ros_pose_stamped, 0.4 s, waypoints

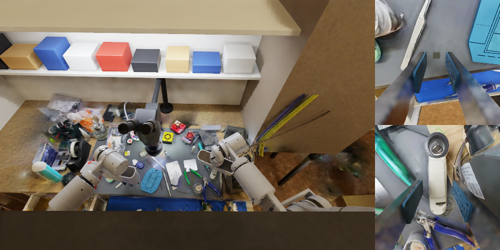R 434 -139 42, 26 -12 -96, -43 -90 0, 42. L 361 287 30, 3 -1 -100, -22 -97 0, 26. Base. Camera 60 1 882, 61 0 -79, 0 -100 0
right_pose: {position: {x: 0.4344, y: -0.1388, z: 0.0422}, orientation: {x: 0.965, y: -0.220, z: 0.141, w: 0.031}}
right_gripper: {position: 0.0420}
left_pose: {position: {x: 0.3610, y: 0.2868, z: 0.0304}, orientation: {x: 0.994, y: -0.112, z: 0.017, w: 0.002}}
left_gripper: {position: 0.0265}
base: {forward: 0.0000, left: 0.0000, turn_left: 0.000}

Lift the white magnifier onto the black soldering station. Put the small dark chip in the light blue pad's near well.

right_pose: {position: {x: 0.4335, y: -0.1386, z: 0.0202}, orientation: {x: 0.965, y: -0.220, z: 0.141, w: 0.031}}
right_gripper: {position: 0.0408}
left_pose: {position: {x: 0.3604, y: 0.2873, z: 0.0122}, orientation: {x: 0.993, y: -0.117, z: -0.003, w: 0.004}}
left_gripper: {position: 0.0269}
base: {forward: -0.0002, left: 0.0002, turn_left: 0.000}
